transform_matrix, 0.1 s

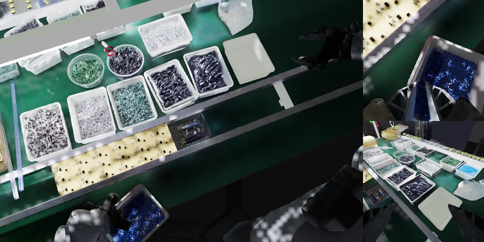R 361 -392 314, 76 33 -57, 40 -91 1, 78. L 356 327 103, 18 -29 -94, -88 -47 -2, 13. Camera 167 222 1058, 29 -23 -93, -63 -78 0
right matrix: 0.514 0.405 0.756 0.361 0.240 -0.914 0.326 -0.392 0.823 0.014 -0.568 0.314; gripper: 0.078
left matrix: 0.436 -0.882 0.179 0.356 -0.833 -0.471 -0.291 0.327 0.341 -0.023 -0.940 0.103; gripper: 0.013

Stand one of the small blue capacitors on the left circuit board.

left matrix: 0.359 -0.923 0.136 0.326 -0.875 -0.384 -0.296 0.319 0.325 -0.012 -0.946 0.091
